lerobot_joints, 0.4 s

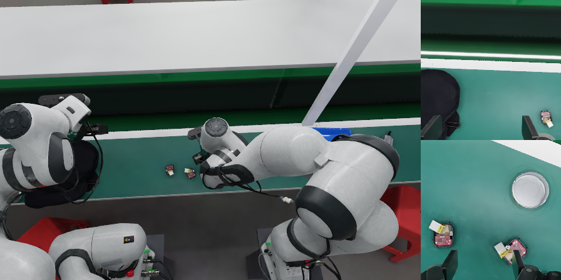R joints 11 -4 29 -153 -3 158 20, 357 -18 110, 16 6 -99, 38 -93 0, 66. L joints 4 -63 7 -160 4 124 6, 347 371 386, 46 2 -89, 4 -100 0, 90. Camera -99 6 1113, 48 -3 -88, -6 -100 1
{"right_j1.pos": 11.2, "right_j2.pos": -3.8, "right_j3.pos": 28.7, "right_j4.pos": -153.2, "right_j5.pos": -2.9, "right_j6.pos": 158.4, "right_j7.pos": 20.3, "right_grip.pos": 74, "left_j1.pos": 4.5, "left_j2.pos": -63.0, "left_j3.pos": 7.1, "left_j4.pos": -159.5, "left_j5.pos": 4.0, "left_j6.pos": 123.5, "left_j7.pos": 5.7, "left_grip.pos": 100}

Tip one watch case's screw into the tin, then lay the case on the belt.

{"right_j1.pos": 13.3, "right_j2.pos": 5.3, "right_j3.pos": 30.3, "right_j4.pos": -150.8, "right_j5.pos": -18.5, "right_j6.pos": 163.3, "right_j7.pos": 36.0, "right_grip.pos": 73, "left_j1.pos": 4.5, "left_j2.pos": -63.0, "left_j3.pos": 7.1, "left_j4.pos": -159.5, "left_j5.pos": 4.0, "left_j6.pos": 123.5, "left_j7.pos": 5.7, "left_grip.pos": 100}
